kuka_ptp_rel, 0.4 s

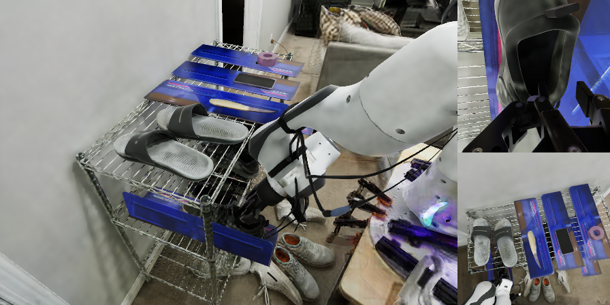R joints 78 44 -37 -133 152 148 -111, 441 280 -32, 45 37 -81, -38 90 21, 34. Camera 232 658 641, 40 -60 -69, -83 -55 0

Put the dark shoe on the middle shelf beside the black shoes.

PTP_REL {A1 0.36, A2 3.18, A3 0.04, A4 2.21, A5 0.34, A6 -0.63, A7 1.62}
GRIP(33.9)
